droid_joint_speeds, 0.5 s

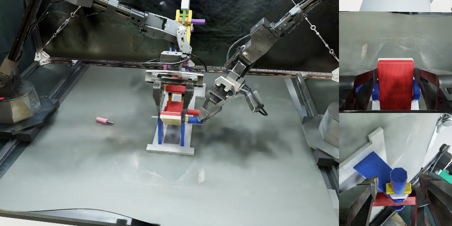R joints -20 8 42 74 49 115, -29 -78 88, -61 50 -61, -71 -1 71, 44. L joints 11 32 -8 -43 81 113, -55 -3 110, -71 2 -71, 1 100 2, 51. Camera -745 -87 587, 82 11 -56, 13 -99 0

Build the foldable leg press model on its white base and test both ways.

[-0.09, -0.09, 0.02, -0.10, 0.07, 0.06, 0.33, 0.00, 0.00, 0.00, 0.00, 0.00, 0.00, 0.83]
